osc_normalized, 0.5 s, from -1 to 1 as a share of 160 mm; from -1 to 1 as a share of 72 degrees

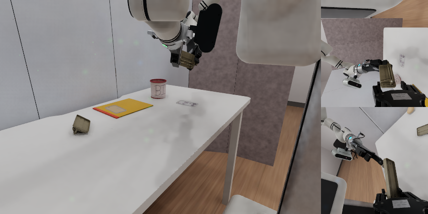R 249 -28 213, -43 72 -55, 73 -8 -68, 36. L 246 73 256, 39 -88 -28, 3 31 -95, 61. Camera -87 619 287, 57 -76 -32, -80 -60 0

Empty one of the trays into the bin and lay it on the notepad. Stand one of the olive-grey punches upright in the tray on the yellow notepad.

[0.000, 0.000, 0.000, 0.000, 0.000, 0.000, 1.00, 0.108, -0.180, -0.066, 0.017, 0.014, 0.008, -1.00]
